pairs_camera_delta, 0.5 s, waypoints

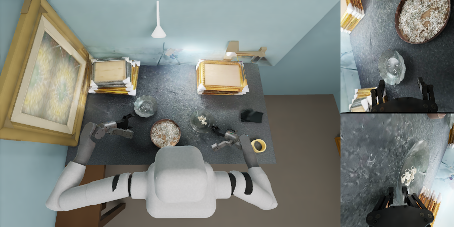R 298 107 1256, -57 -28 77, -48 -65 -59, 19. L -243 51 1100, 55 -14 82, -23 92 32, 72. Camera 1259, -1 -31 -95

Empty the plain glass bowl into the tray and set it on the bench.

R: position x=-4 y=-2 z=+7 rotation rx=+0.4 ry=-0.2 rz=-0.2 grip=-19 | L: position x=+1 y=-1 z=+0
